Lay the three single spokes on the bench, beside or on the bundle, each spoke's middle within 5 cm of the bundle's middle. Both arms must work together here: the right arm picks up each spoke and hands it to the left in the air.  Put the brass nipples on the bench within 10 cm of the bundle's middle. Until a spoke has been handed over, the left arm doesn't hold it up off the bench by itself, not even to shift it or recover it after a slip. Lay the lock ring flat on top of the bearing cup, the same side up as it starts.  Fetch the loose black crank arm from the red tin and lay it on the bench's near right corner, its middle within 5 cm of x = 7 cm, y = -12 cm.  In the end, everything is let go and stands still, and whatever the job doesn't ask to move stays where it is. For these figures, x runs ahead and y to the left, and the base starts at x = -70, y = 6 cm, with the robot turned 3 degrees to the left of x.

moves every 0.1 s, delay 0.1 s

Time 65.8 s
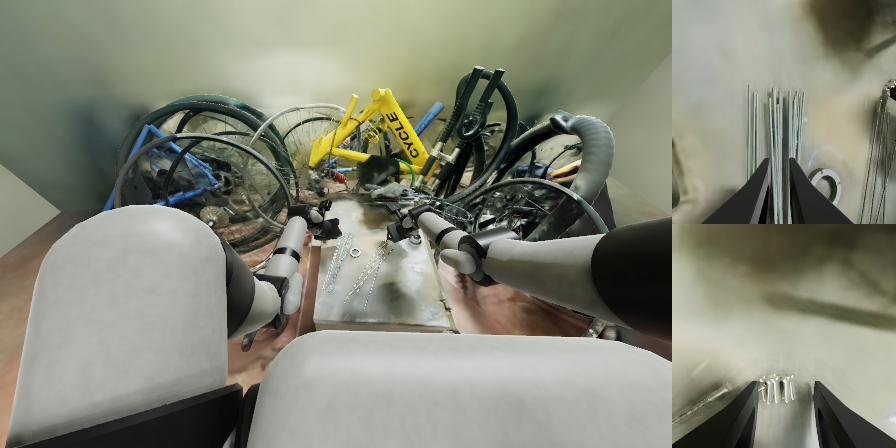C547 R556667391481589541591500541033e563573300 L503657385554574539584451477011e468591289

R495501501500499501466
R495501500501499501482
R495501499500499501482
R498501500500500500482
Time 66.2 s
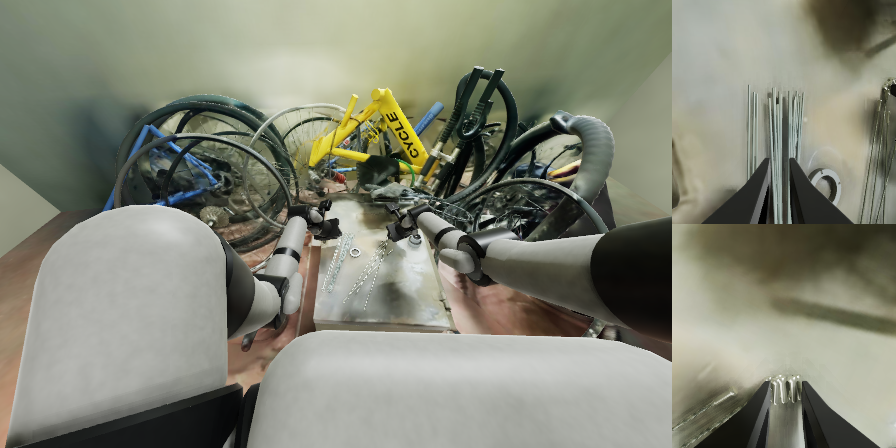C547 R554667391480589541591501542018e563573300 L503657385554574539584451477011e468591289

R501496500
R499491500
R500486499
R503482498
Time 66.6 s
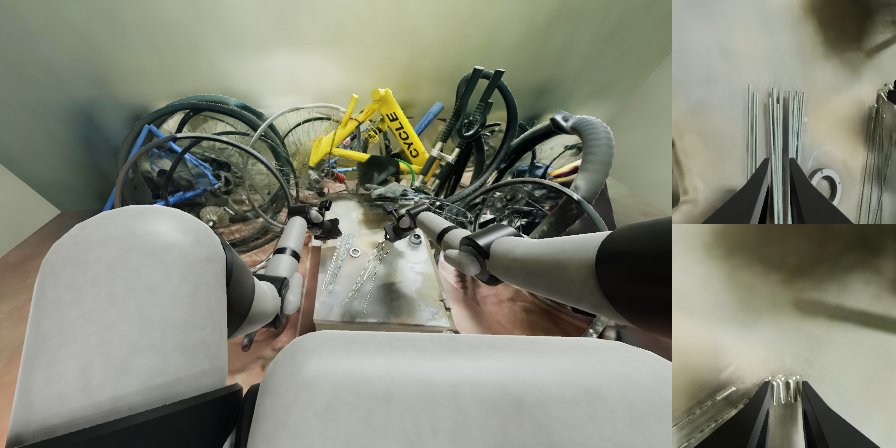C547 R552666389479589540590502543018e564572300 L503657385554574539584451477011e468591289

R502487500
R504494502
R504500501
R502500501
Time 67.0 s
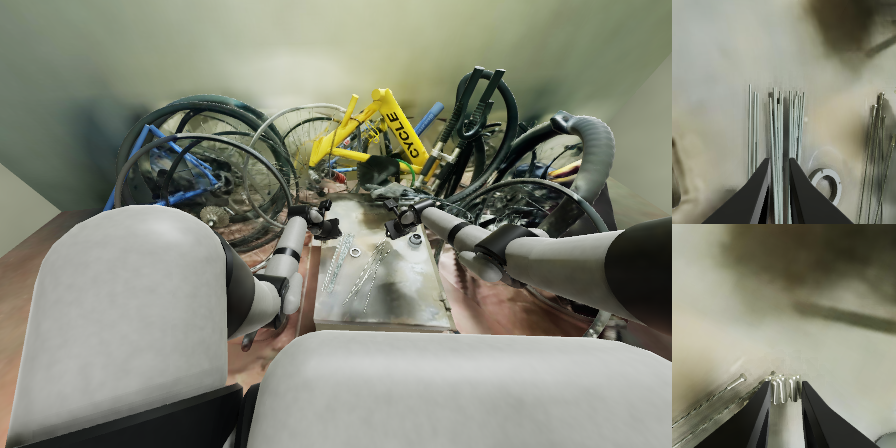C547 R552662389479589541590501543018e570571299 L503657385554574539584451477011e468591289

hold
hold
R491499492 L491500492500500502540
R482499484500499500490 L483500483499501504540
R474500477500497501490 L475503475498501506539
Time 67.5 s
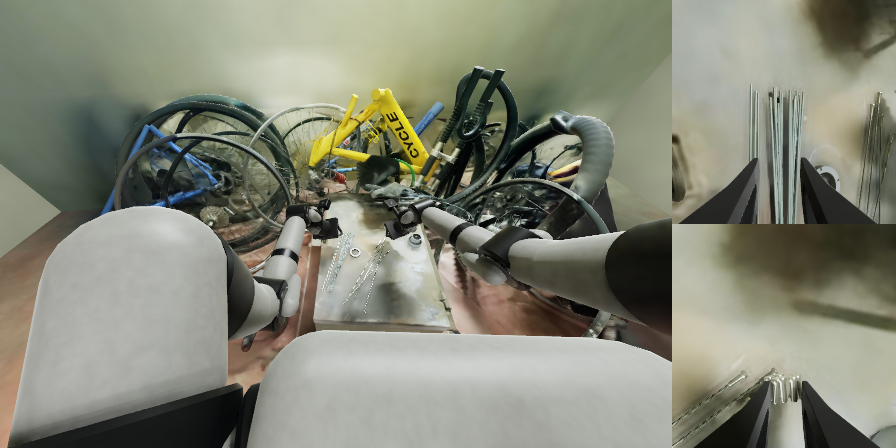C547 R550661388480589541591500542018e572572297 L501656384554575540584452476034e466593287

R475503474 L475506471497501507519
R478502475499498500490 L476505473497500506508
R476502475499497500490 L477504474497501506500
R473500476 L476503474498501506500
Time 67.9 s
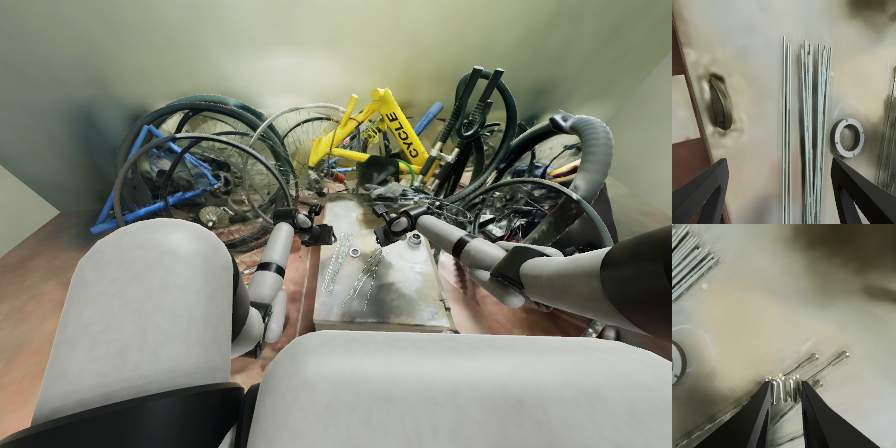C547 R539660379478589540589501545018e577577292 L491656375548580537588458477062e460598279

R474500476500498500490 L475502475498500507500
R473501475500497500490 L477503473497500506500
R473501475 L475502473498501506500
R474501476499498501490e496520485 L474502475498501506500
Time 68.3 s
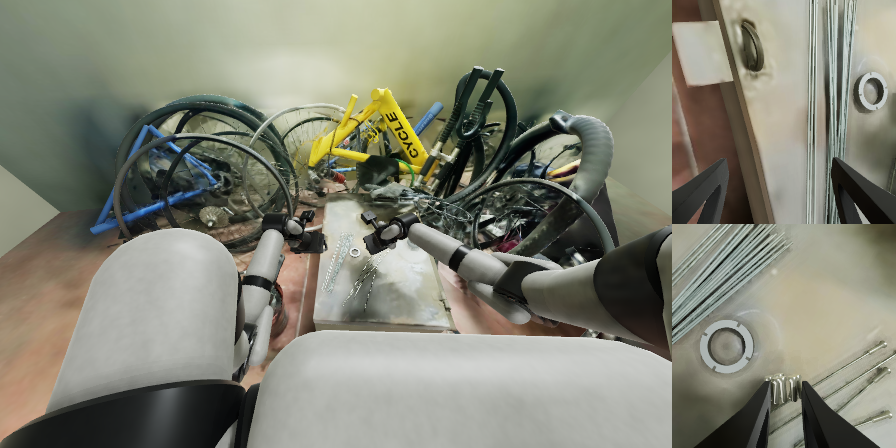C547 R529660370478589540588500548018e578582288 L482655365542584534591465476063e454601271

R472503475499497501490e493522483 L474503474497501507500
R472505475500497500490 L474502473497501507500
R471503478 L477501476498500506500
R480507487 L475502475498500506500
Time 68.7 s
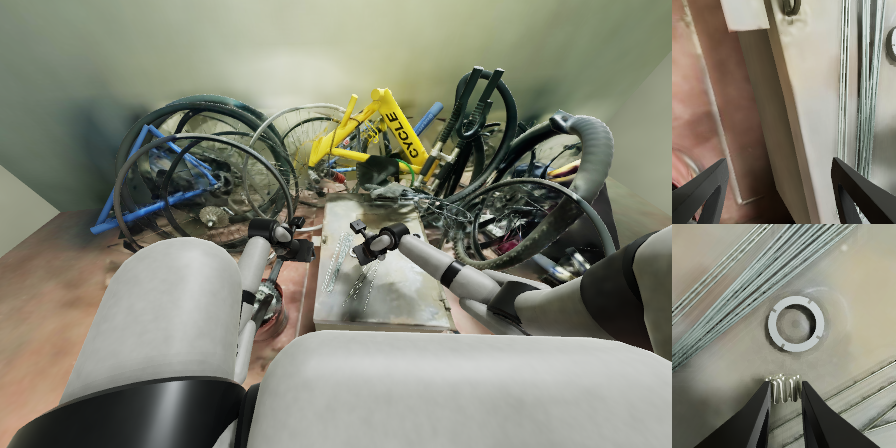C547 R519661360477589538586501551018e576588282 L472655356535588531593472476063e447601263

R489512494e488515490 L475502472498501506500e478496479
R494514498e488516489 L476502474498501506500e478494481
R494511496 L474502475498501507500
R493505499 L474501474498501507500
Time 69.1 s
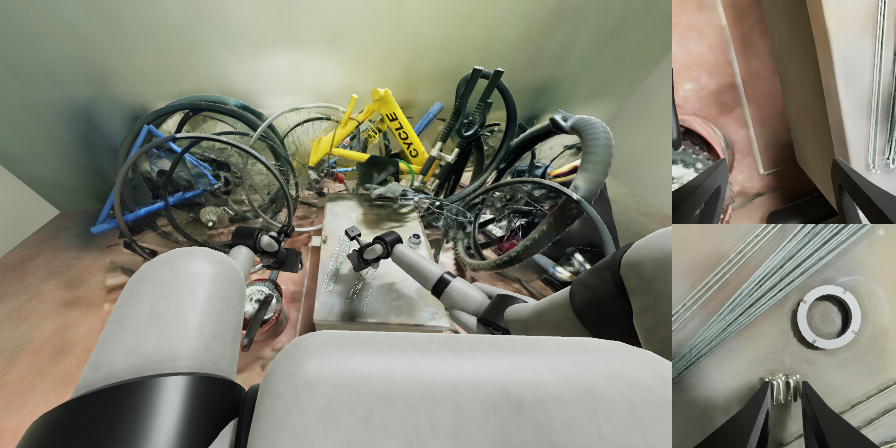C547 R516666357477589538586500551018e572593279 L463655346528591529595479476063e440600256

R496502502 L477502475497501506500
R498501502e494509493 L478505474497501506500
R497501502e492511491 L477505473498501506500
R495502499 L478506474497501505500
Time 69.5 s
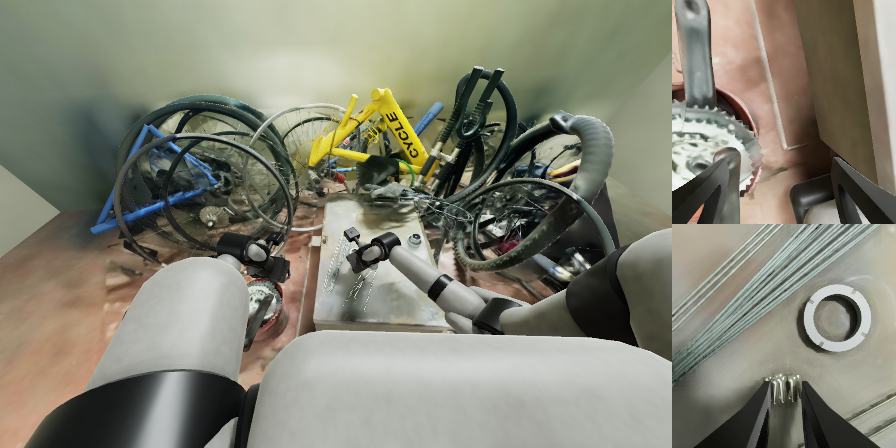C547 R516667358477589539586500551018e571595278 L452655337519594527596487476063e434598249

R493501498500499502515 L480510474497501505500e482488482
R496500499500499501515 L480511474498502506500e481487482
R498500500500499501513e494507493 L477511478499501507500
R498499501e493509492 L479515478498501506500
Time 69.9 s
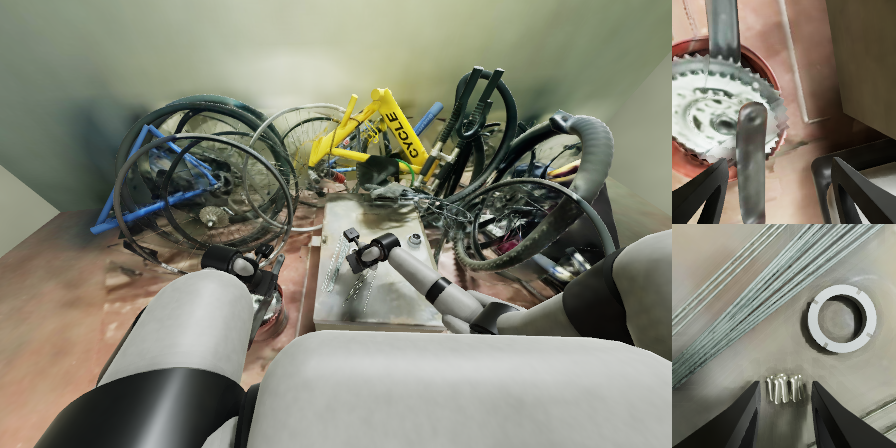C547 R516667358477589538585500552032e569596276 L442659326511597523597495475063e427594241

R496500499 L479518478498501506500
R494499499 L480517479498501506500
R498487503 L489510489499501503500e492492494
R499476506 L496504497e493493499
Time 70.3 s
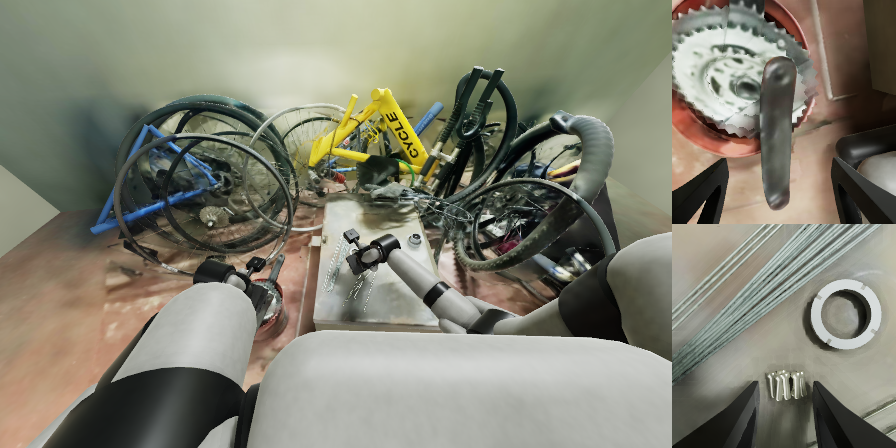C547 R515667357476589538585501552032e568598274 L436664319506598520597500474063e425591236

R499481506e496504497 L498501502
R506490511501495500523e504496505 L499501502
R506496511500490501523 L500501502
R507495513501490500513 L500501502
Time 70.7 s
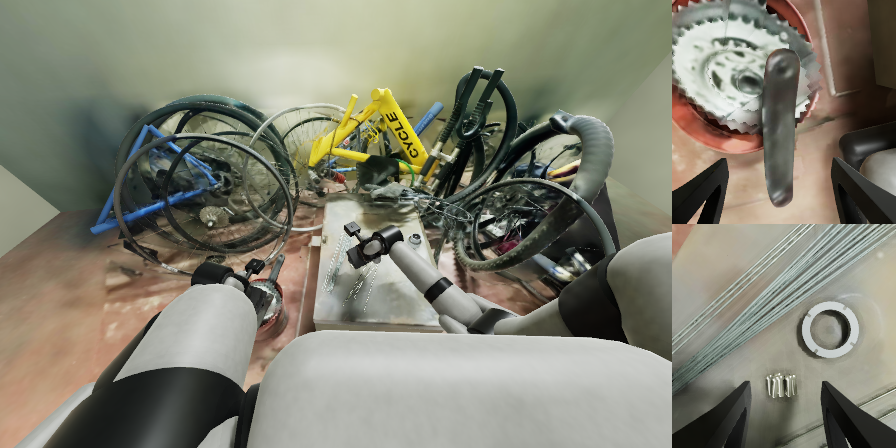C547 R515661359472589536583503556048e569597275 L435664319505598520596500473063e423590236

R510496516503493499500 L500500502
R506499512502494500500 L500501502e495495502
R504500509501494500500 Le494495502
R505501507500495500500 L498501501
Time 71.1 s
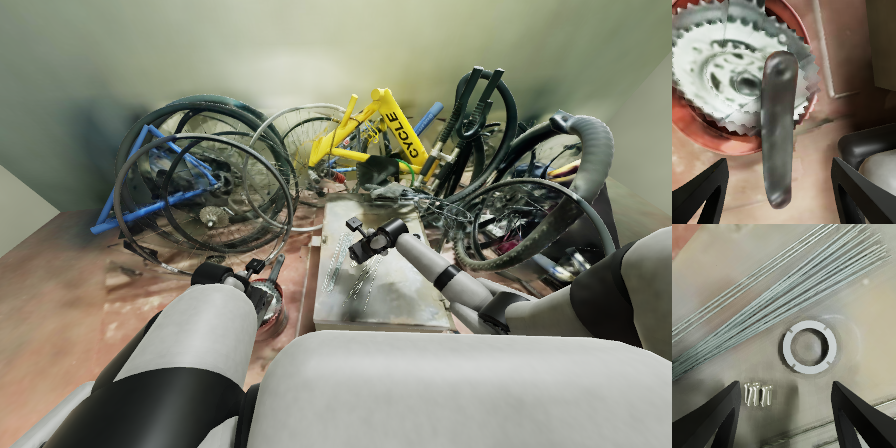C547 R518660364469588535577502564054e573592280 L436664319505598520596500474063e423589236

R505500509501496500500 L498500502
R505499509502496500500 L499500502
R504500507501495500500 L499500502
R503501505501497500500 L499500502
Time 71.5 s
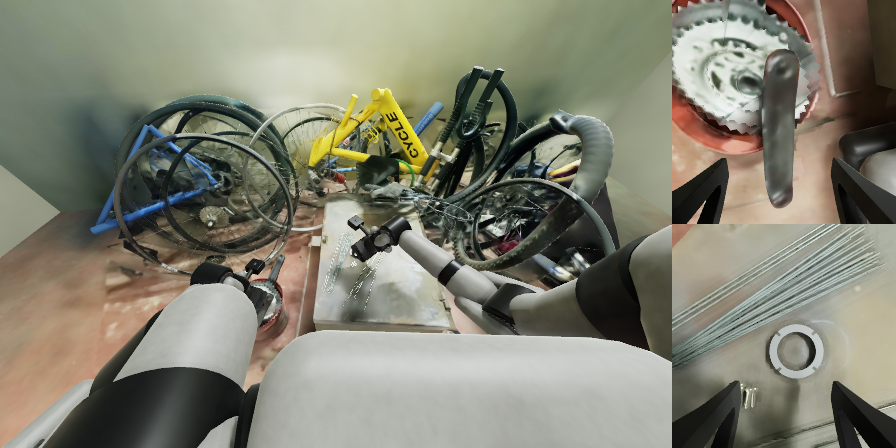C547 R520660366466588533572502569054e575589282 L435664319505598520596500473063e422588236

R502500504
hold
hold
hold
hold
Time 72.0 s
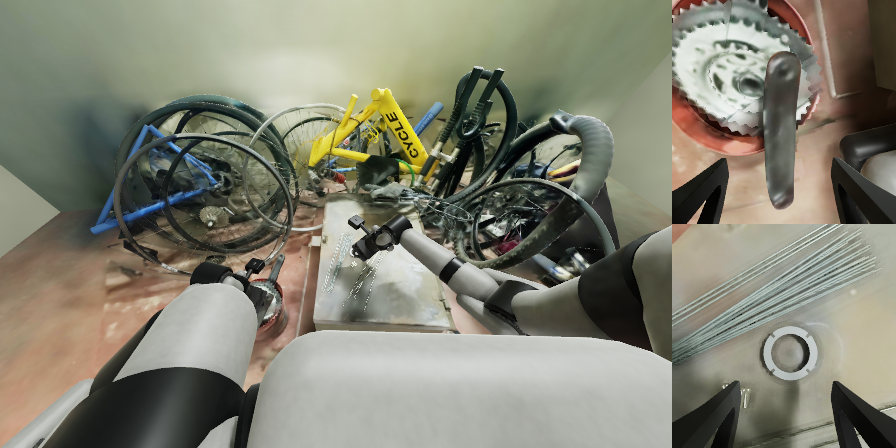C547 R520660367466588533572502569054e575588283 L435664319505598521596501473063e422588237

hold
hold
R496504504 L499514496
R492508508 L498527493
R487508511 L497535488
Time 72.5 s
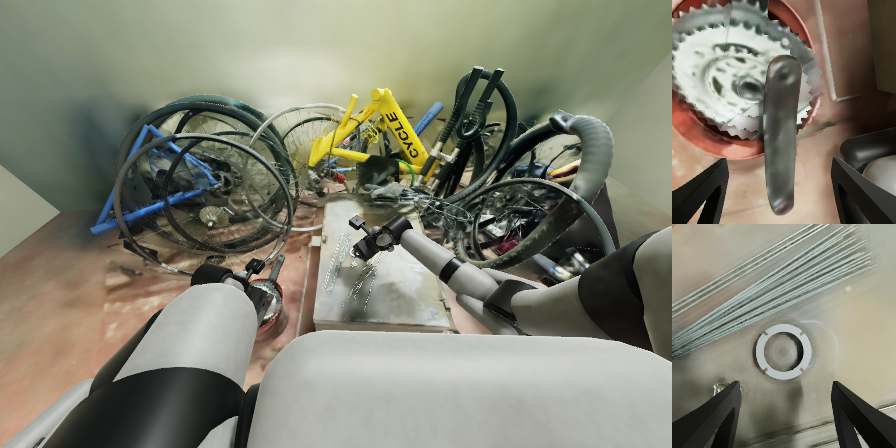C547 R521662368467588533572501569055e574588284 L435667319505597522596501474063e422588237

R483504513 L497534488
R488504510 L499530492
R492506506 L500527494
R495506503 L503520499
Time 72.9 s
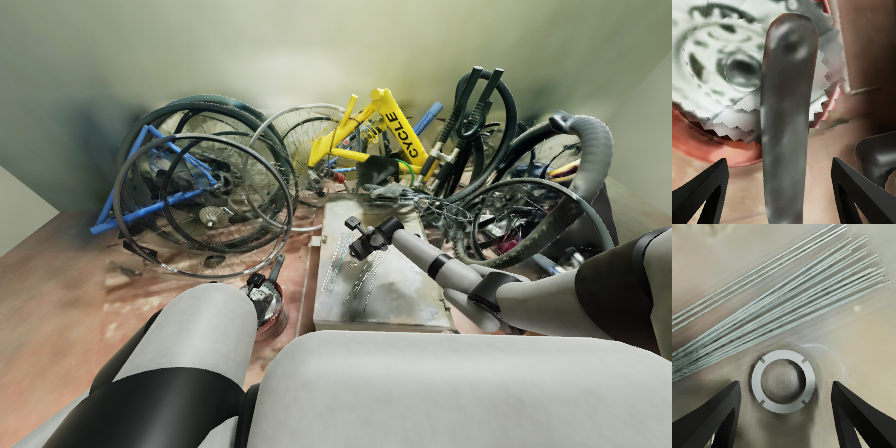C547 R518666371467588533572501570055e569587287 L433680315504598520596502474063e423589237

R496505502 L502514503
R495503502 L502510503
R496502501 L503509501
R496501501 L503507501
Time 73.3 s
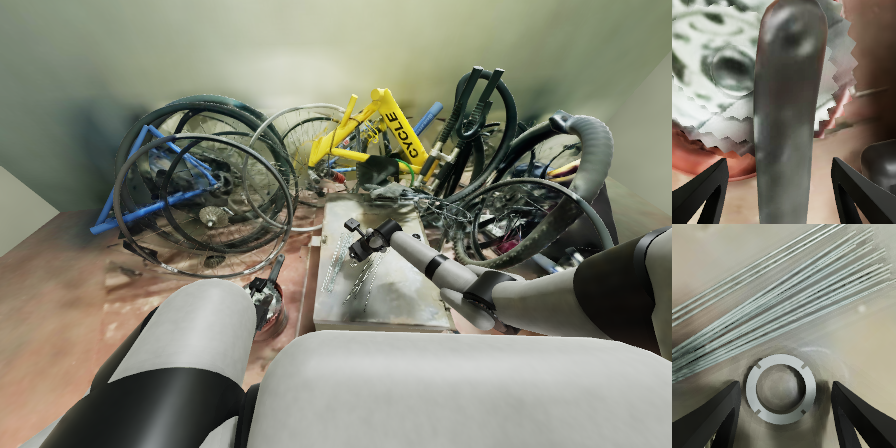C547 R518668371467588533572500570055e567587287 L432686315504598521597502474063e425591238

R496501502 L503506500
R496500501500500500460 L503503501501501499460
R496499501500500501460 L503502500500501499460
R496499501500500501460 L503502499500500500460
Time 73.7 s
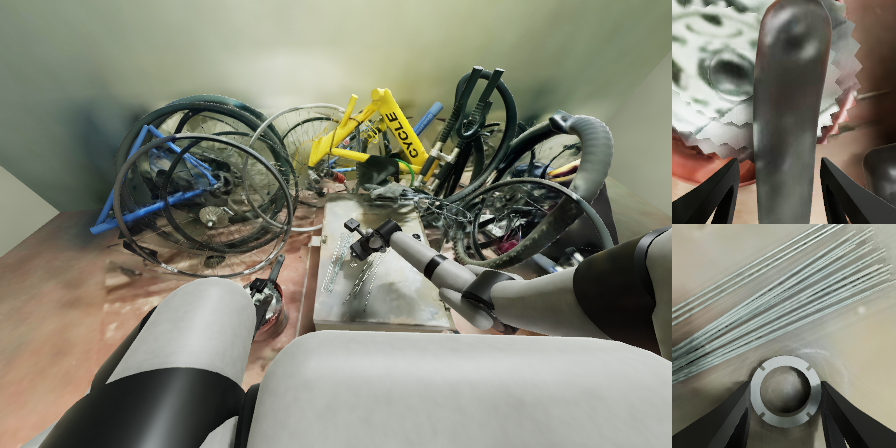C547 R518669372467588534572500570039e567587287 L433687315504598521596501474042e425591238

R496499501499500501462 L502502498499500500466
R496499501500500501462 L502502499500500500466
R497499500500500501462 L502502498500501500466
R498485500 L502493498499503500490
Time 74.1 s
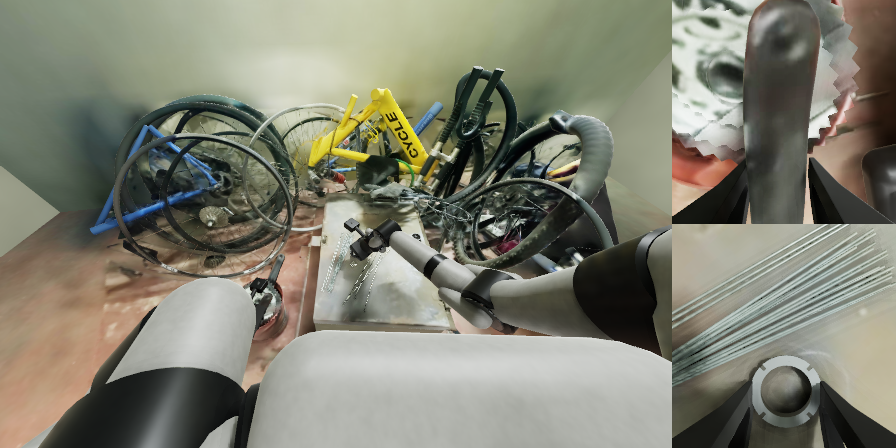C547 R517669372467588533572501570038e567587288 L433687316505598522596501474034e425591238

R498473500 L501484500500506500490
R511463501500503500490 L502473499499509500490
R524459503500506499490 L500466499499510500490
R536474503500509499490 L501469499499510500490
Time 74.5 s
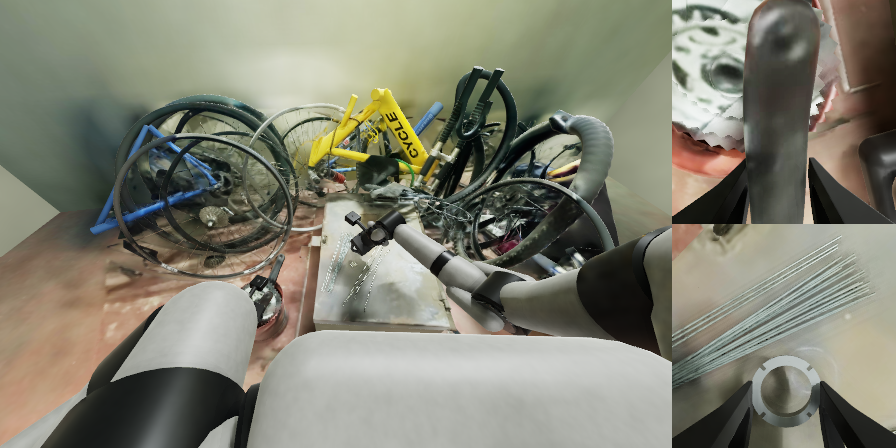C547 R519658371467588533573502568038e572587286 L433679315506598521594501466034e421587237

R540490504500511500490 L502475496499509500490
R539500499499512500490 L503479493498508499490
R536503496498511500490 L506480494498508499490
R535501499499511500490 L508481496498508500490
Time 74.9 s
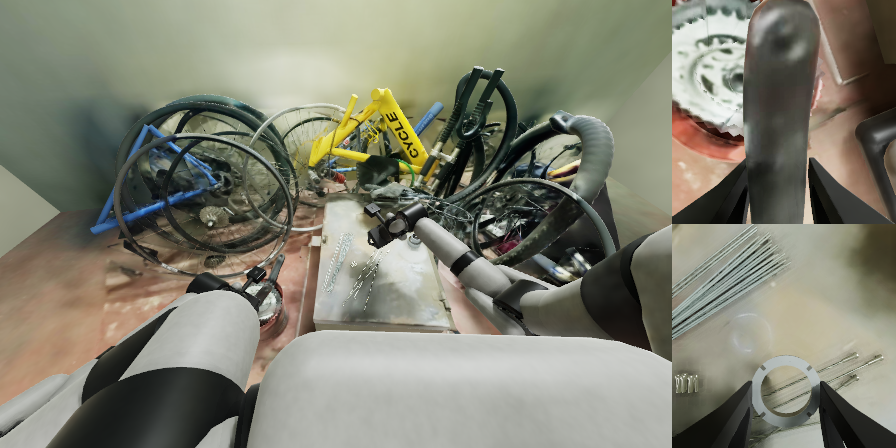C547 R535653373473588539582501557038e579588282 L433668316508597521590502456034e415579237

R536500500500511500490 L511481497499509499490
R536499500500511500490 L514483498499509499490
R535501498499511501490 L517487498499509500490
R535501499499511501490 L520489498498509499490
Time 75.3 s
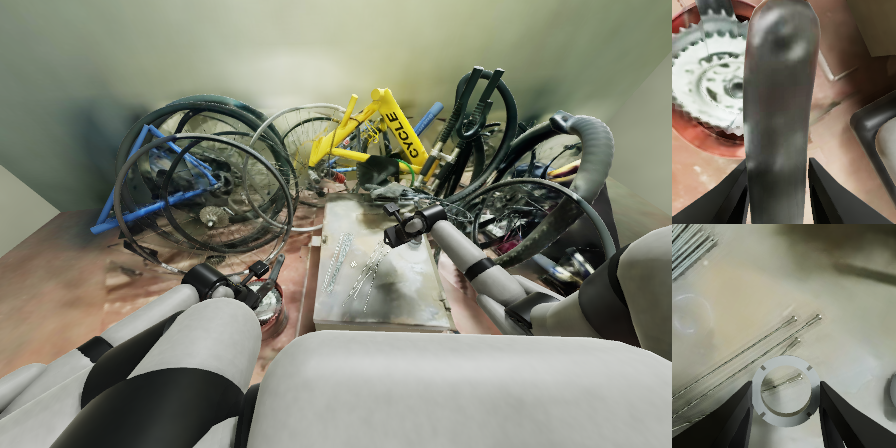C547 R552652374480588543591501541038e583590278 L438660316510597520583502445034e412573239

R535500500499510500490 L522492499498509499490
R534500500499510500490 L522493503500508501490
R532500500499510501490 L521494505501508501490
R520500499499506501490 L513494506501505501490e498495511
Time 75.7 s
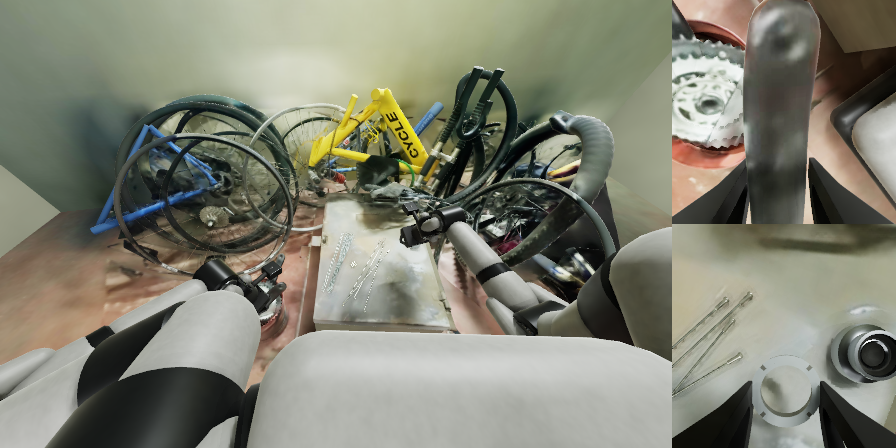C547 R565652374485588545596501530038e585591275 L445659315513598516577500437034e411571242

R515501499499505500490 L511495506501504500490e499496511
R515501499500505500490 L510495507502504501490
R516500500500506501490 L510497505501504501490
R511501499499504501490 L510497504501503500490
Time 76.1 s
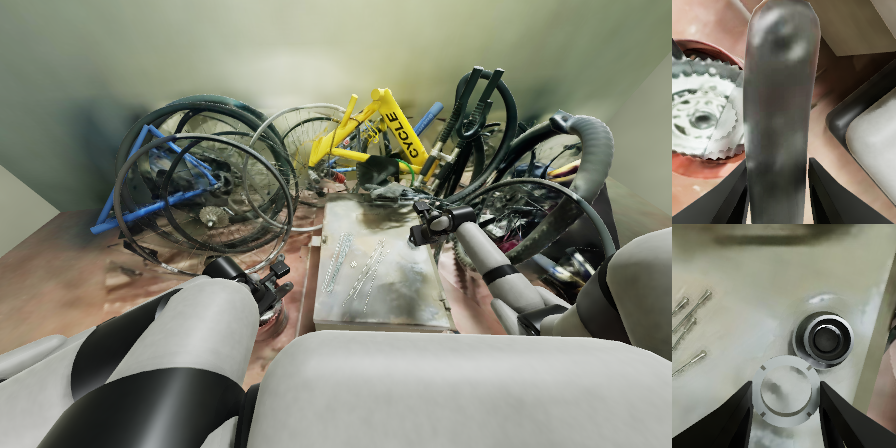C547 R573652374489588547598501522038e586591274 L450658316513598516573501432034e411570245

R509500499499504501490 L510497504
R508501499499503501490 L508498503500502500490e499497507
R508500500500503500490 L508498502e499495509
R506501499 L504497504501502500490
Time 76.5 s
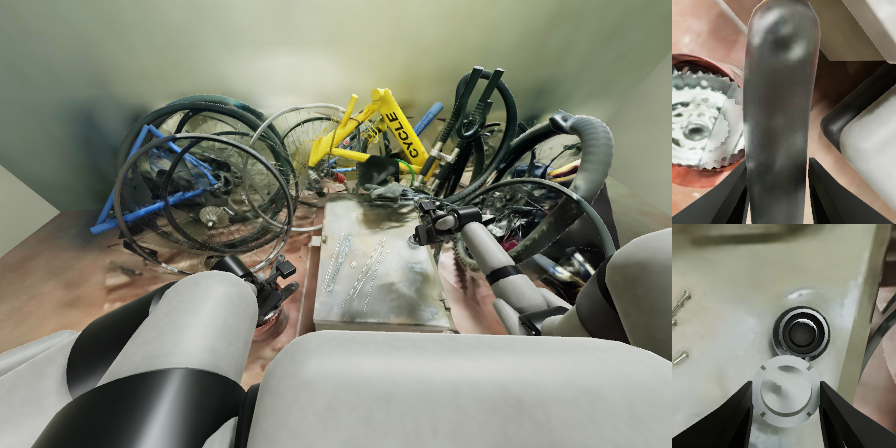C547 R576652374491588547598501518038e586592274 L455658315515598514572499430034e411570247

R507500500500503501490 L502497507
R507501499499503501490 L504498503
R503501499 L503500501
L502500501
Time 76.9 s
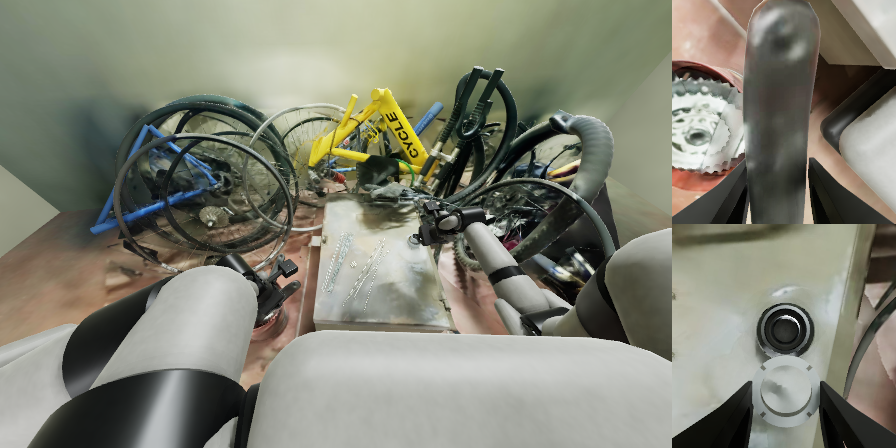C547 R579652374492588547599500515038e586592274 L455657317515598516571501429034e411570248

L501499502
L501499502
L501499502
hold
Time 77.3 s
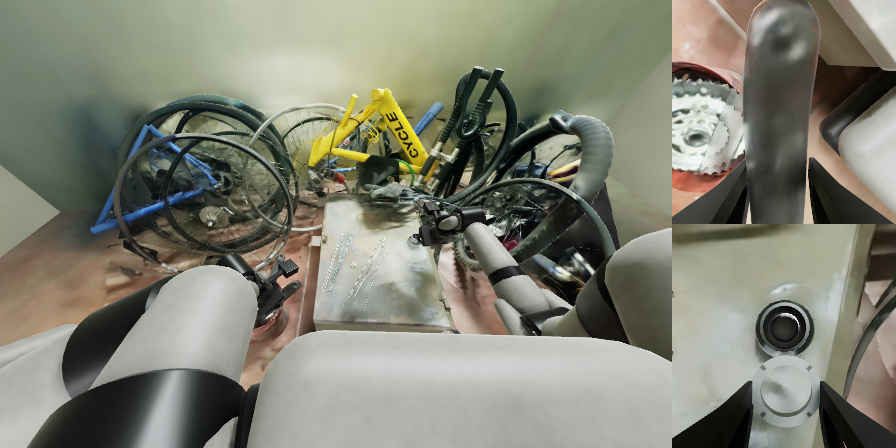C547 R579652374492588546599501515038e586592274 L455657317515598516571500429034e411570248

hold
hold
hold
hold
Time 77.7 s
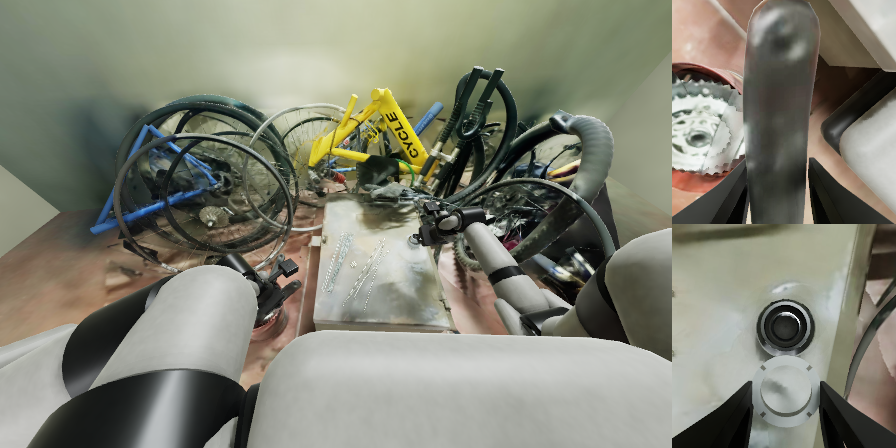C547 R579652374492588546599501515038e586592274 L455657317514598516571501429034e411570248

hold
hold
R499502509
R497503517
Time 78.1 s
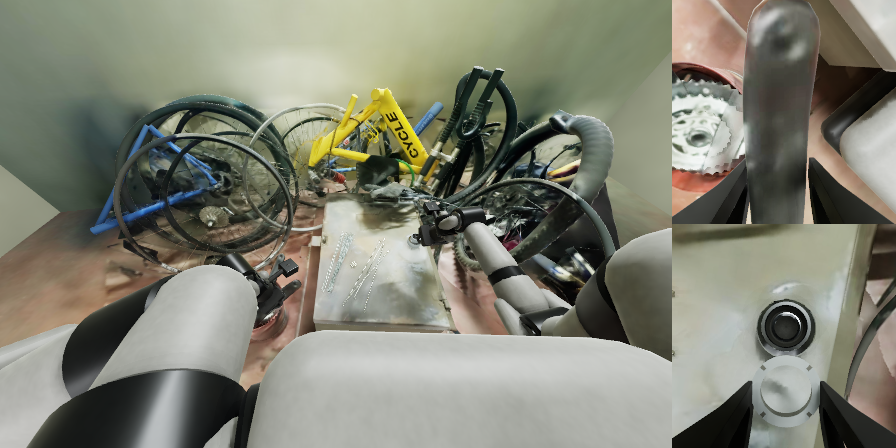C547 R579653374492589546599501514038e586591275 L455657317515598516571501429034e411570248

R495503525
R492502529
R495505520 L512501500500502500490e502502507
R496507511 L524501501500503500490e507508511
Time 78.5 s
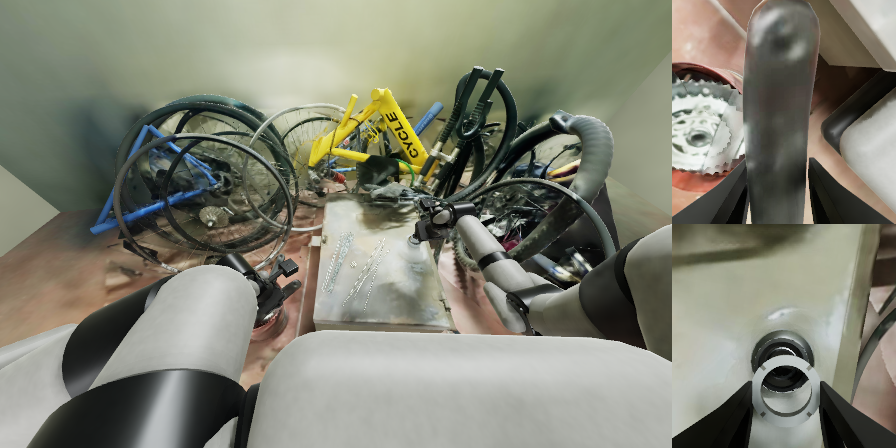C547 R579655382492589545599502513038e582587282 L455657317515598515570501429034e412571249

R497507505 L532498506501503500490
R498506501 L533496513503503501490
R499504501 L531497511503503501490
R499503501 L533499507502503500490
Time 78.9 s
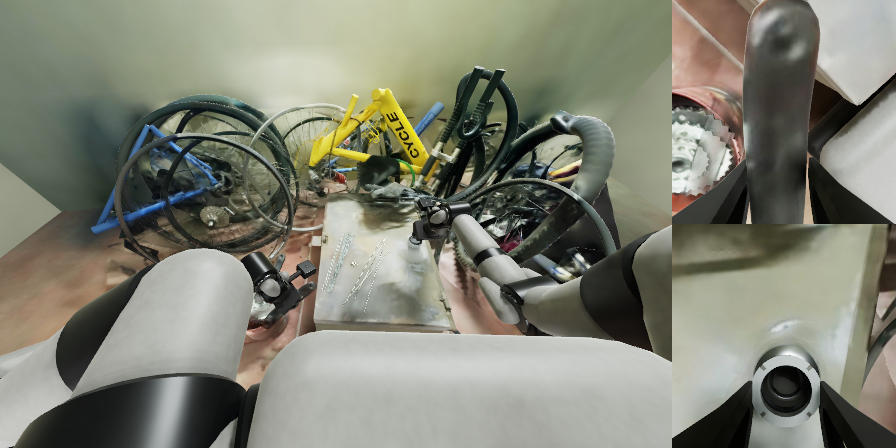C547 R578657384492589546599502513038e581586284 L468657317515598514566500425034e416576253

R499503501 L533499507501503500490e515512517
R499503501 L531498508e513509518
R499502501 L531496509502502500490
L533497508502503500490
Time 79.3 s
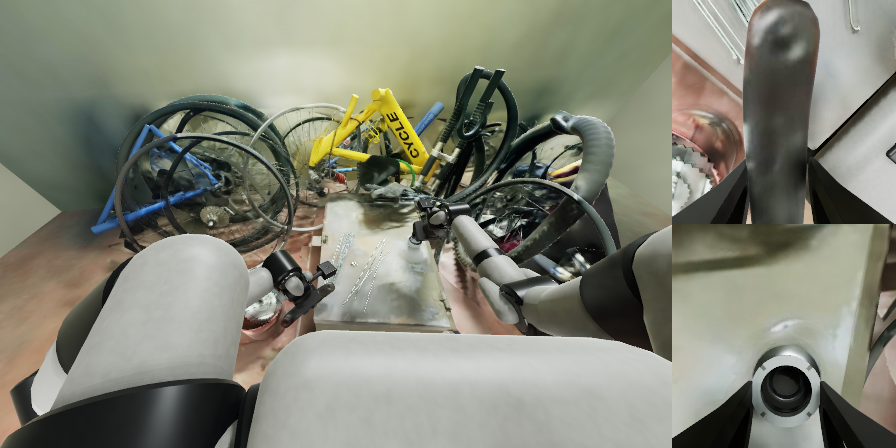C547 R578658383492589546599502513038e580586284 L481657317516598513563500423034e422582259

L533499506501503499490
R499501501501499499518 L533499506501503500490
R499501501501499499518 L533499507502503501490
R500501501501499500517 L533498507502503500490
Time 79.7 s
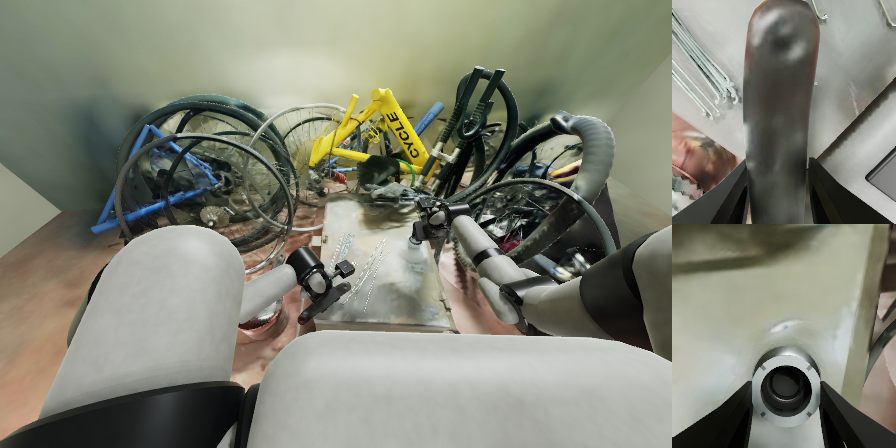C547 R578658384492589546599502513046e580586284 L494657318516598512560500420034e430587264

L534498505501503499490e522509516
L535499507501503500490
L533498506
R501490500 L536497505501503499490
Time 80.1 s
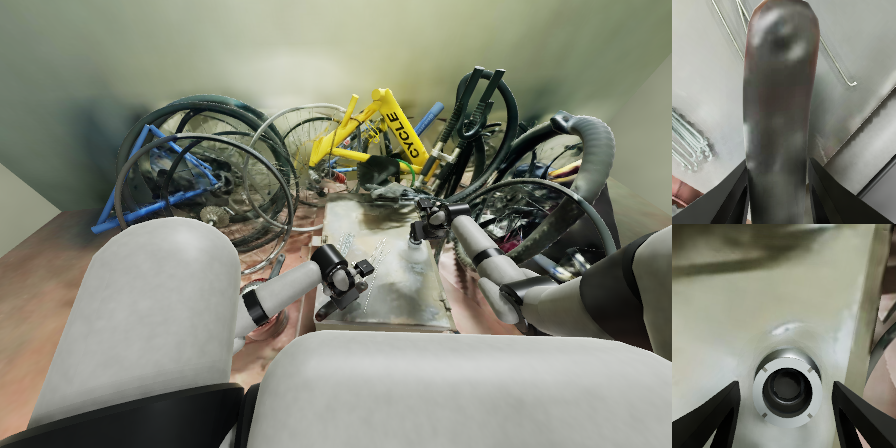C547 R578657384492588546599502514055e581586284 L509657319517598511556500417034e441591270

R501480500 L535499505501503500490
R503478499 L533499504501503500490
R511475496502501500500 L532498506502503499490
R518471492504502500500 L531499506502503500490
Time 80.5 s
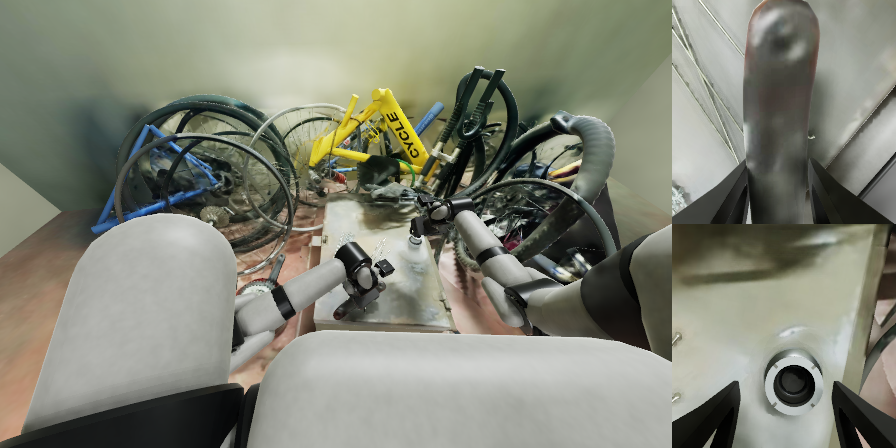C547 R577650384491588547599502516055e583586283 L520657320518598511552500415034e450594274

R524469490505503499500 L533498506501503500490
R515486490 L522497503
R516488489503502500500 L522497504
R521483487505502501500 L526500504501502500490
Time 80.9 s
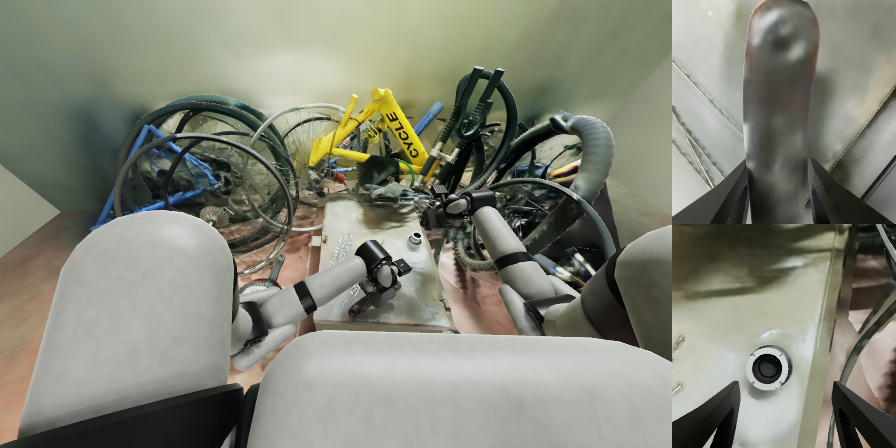C547 R583639382491584554599502513055e589589275 L531657321518598511550500413034e460595278

R529477485507503501500 L534499503501503499490
R520488489504502500500 L525497502
R517489488504502500500 L524497505501502499490
R519483486505502501500 L528500505501503500490
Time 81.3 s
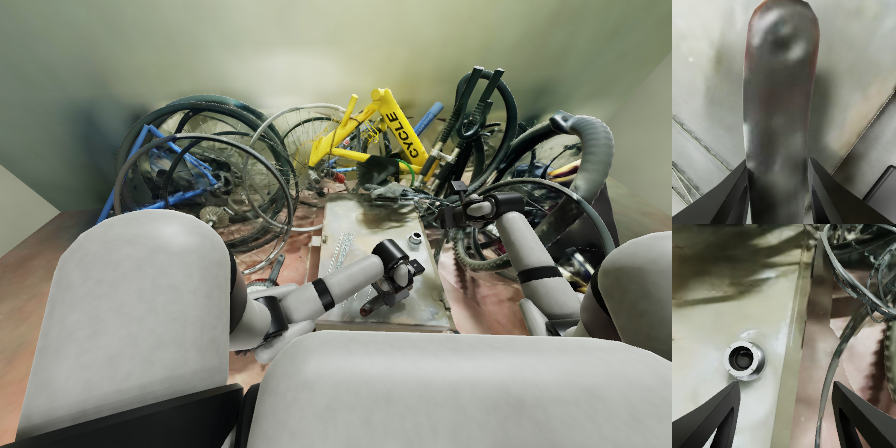C547 R592631378493579561599501510055e593590268 L540657321518598510547501412034e467595280

R526476486507502501500 L536499504501503499490
R517486491504501500500 L527496503501502497490
R504498495 L529499503501503497490
R498504497 L533505504501504499490
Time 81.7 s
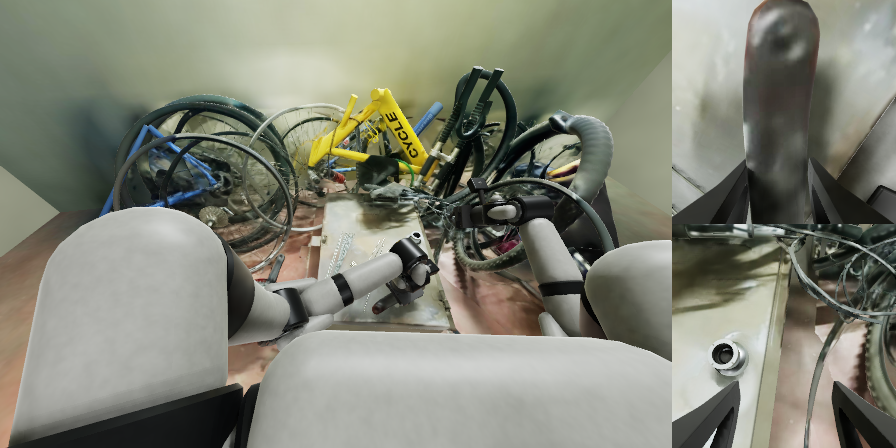C547 R600624374495574567600500507055e596592262 L550657322518598510544501410034e476593283

R498501499 L535504503500504499490
R498499500 L527508503501502497490
R498499500 L519518504
R498499500 L508521500
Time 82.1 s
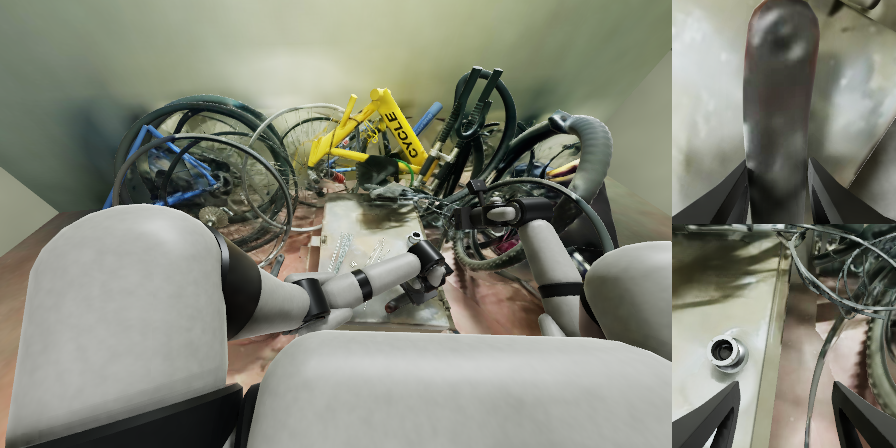C547 R599625374495575566600500507055e596592262 L560661324519598510540502408034e484590286

L504514497
R498499500 L506505498
L506504499
L505504499
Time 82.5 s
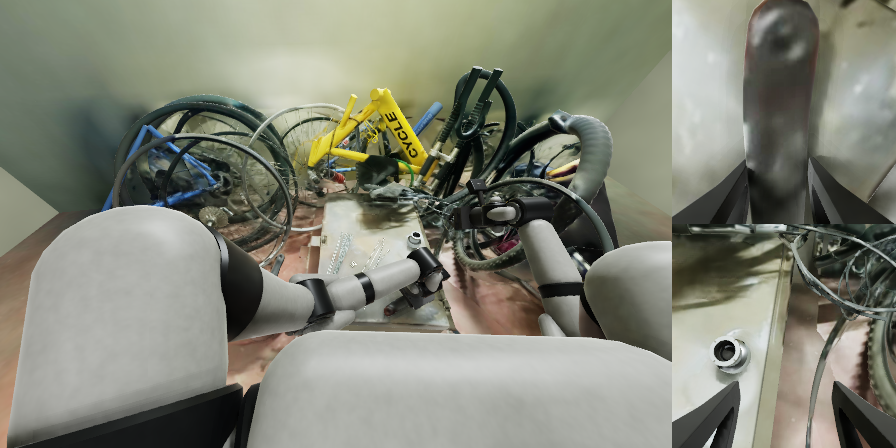C547 R599625374494574567600501508055e596592262 L560666324518598510540502409034e486590286

L505503499
L504502499500500499522
L503502498500500499522
L502502498500500499521
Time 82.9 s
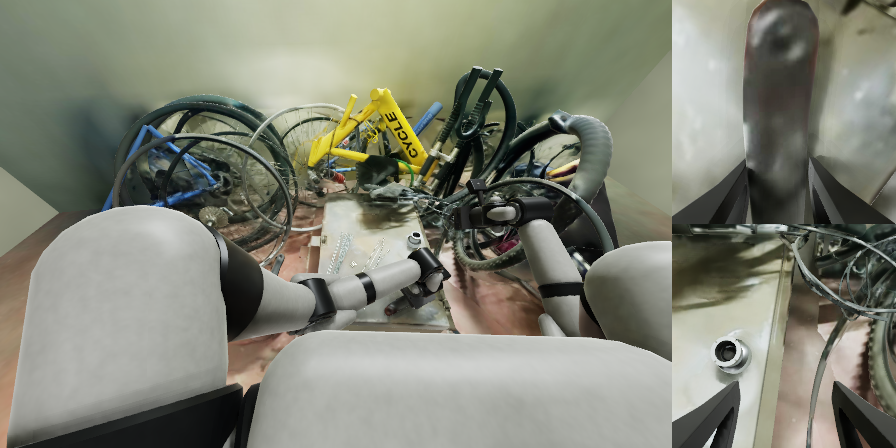C547 R598624374494574567600501508055e596592262 L561666324518598510540502408043e486590286

L502502498
L501503498
L501503498
L502503498
L502488498
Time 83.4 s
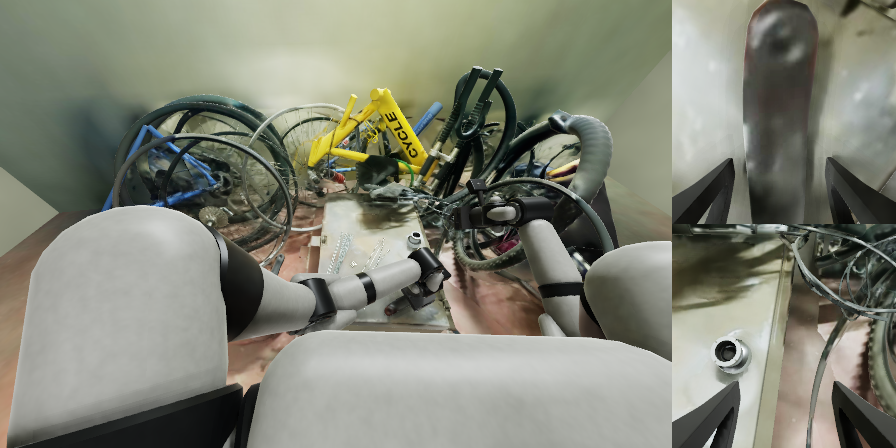C547 R598624374494574567600501508055e596592262 L561666324519598510540502408055e486590286

L501477498
L501474498
L498487499
L495492500
